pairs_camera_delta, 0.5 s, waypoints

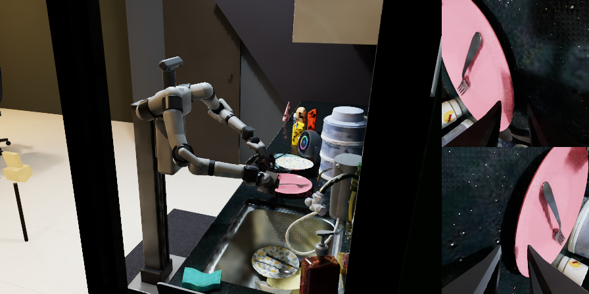R 246 198 1778, 45 48 75, 45 -85 28, 27. L 255 131 1960, 38 89 -25, -43 41 80, 28. Base. Camera 827, 0 -94 -34

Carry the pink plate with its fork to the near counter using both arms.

R: position x=+5 y=+6 z=+12 rotation rx=+0.3 ry=-0.2 rz=+0.0 grip=+1 | L: position x=+2 y=+13 z=-3 rotation rx=+0.0 ry=-0.1 rz=+0.2 grip=+1 | base forward=+0 left=+0 turn_left=+0.0
